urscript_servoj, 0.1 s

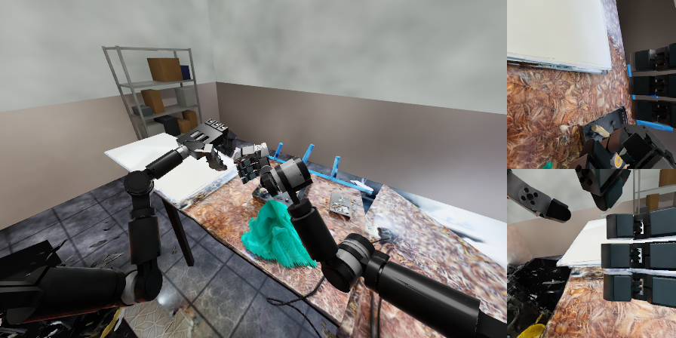R joints 152 -104 -108 -66 -36 77 101, 634 72 228, -3 97 -23, -51 18 84, 1, tips -113 -74 123, -87 -84 115, -60 -96 112, -38 -113 105. L joints -115 -91 -112 113 -52 -58 -124, 617 110 250, 23 -12 -97, 97 -1 23, 57, tips -112 61 134, -119 125 132, -94 144 134, -70 162 126. Torso joints 179. Base. Camera 34 1 600, 83 -1 -55, 0 -100 0
servoj([2.6590, -1.8077, -1.8816, -1.1539, -0.6348, 1.3380, 1.7604]) # right
rq_move(253) # right
set_thumb([-0.113, -0.074, 0.123]) # right
set_index([-0.087, -0.084, 0.115]) # right
set_middle([-0.060, -0.096, 0.112]) # right
set_ring([-0.038, -0.113, 0.105]) # right
servoj([-2.0051, -1.5818, -1.9479, 1.9675, -0.9096, -1.0066, -2.1576]) # left
rq_move(128) # left
set_thumb([-0.112, 0.061, 0.134]) # left
set_index([-0.119, 0.125, 0.132]) # left
set_middle([-0.094, 0.144, 0.134]) # left
set_ring([-0.070, 0.162, 0.126]) # left
set_torso([0.179])
set_base([0.000, 0.000, 0.0000])

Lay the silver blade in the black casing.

servoj([2.6371, -1.7350, -1.9223, -1.2197, -0.5658, 1.2884, 1.6669]) # right
rq_move(255) # right
set_thumb([-0.113, -0.073, 0.124]) # right
set_ring([-0.038, -0.113, 0.104]) # right
servoj([-2.0046, -1.5126, -2.0412, 2.0487, -0.9760, -1.1148, -2.2219]) # left
rq_move(130) # left
set_ring([-0.069, 0.162, 0.126]) # left
set_base([0.000, 0.000, 0.0001])
